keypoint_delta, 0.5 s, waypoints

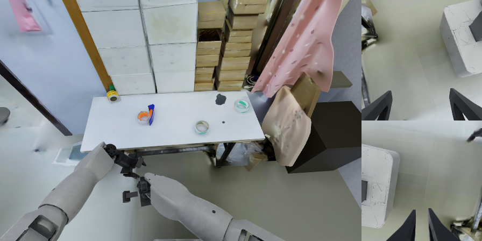R -152 908 182, -18 98 -3, -22 -1 98, 14. L -190 897 307, 63 76 -17, -26 0 -97, 64. Base. Camera 1031, 1 82 57, 100 -1 0

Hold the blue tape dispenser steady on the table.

R500500500501500496499500505 L500500500499500496501500504 B520516488
